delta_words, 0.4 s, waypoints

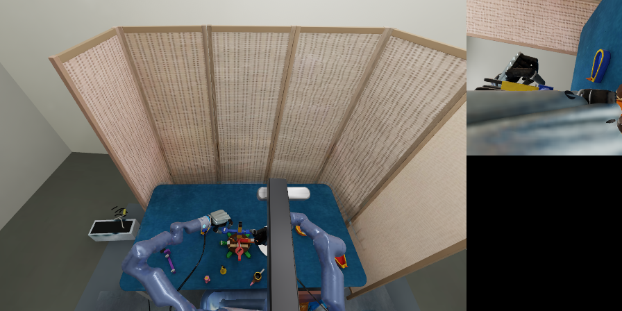R 98 1099 481, -93 -7 36, 0 98 18, 21, tips -33 86 128, -31 130 131, -28 83 92, -42 84 79, -72 97 93. L -52 1081 480, 21 88 -42, 79 10 60, 39, tips 17 81 124, 15 139 128, 15 85 84, 29 85 71, 58 99 87. Camera 1302, 0 72 70, 100 0 0

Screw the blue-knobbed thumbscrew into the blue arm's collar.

R left 3 near 2 tipleft 1 open 25t498495503i498509502 L tipaway 0 close 39t500499500i500499500l500500500
